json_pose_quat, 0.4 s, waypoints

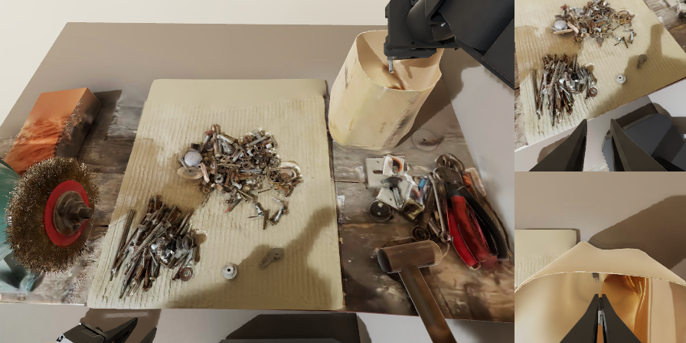R 726 -125 181, 40 0 -92, 1 -100 1, 3. L 317 242 137, 64 -28 -72, -41 -91 0, 23. Camera 355 109 507, 42 -2 -91, 0 -100 1
{"right": {"position": [0.726, -0.125, 0.181], "rotation": [0.003, 0.979, 0.003, 0.203], "gripper": 0.003}, "left": {"position": [0.317, 0.242, 0.137], "rotation": [0.077, 0.906, -0.193, 0.368], "gripper": 0.023}}

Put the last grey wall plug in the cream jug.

{"right": {"position": [0.732, -0.118, 0.146], "rotation": [-0.001, 0.965, 0.010, 0.261], "gripper": 0.000}, "left": {"gripper": 0.024}}
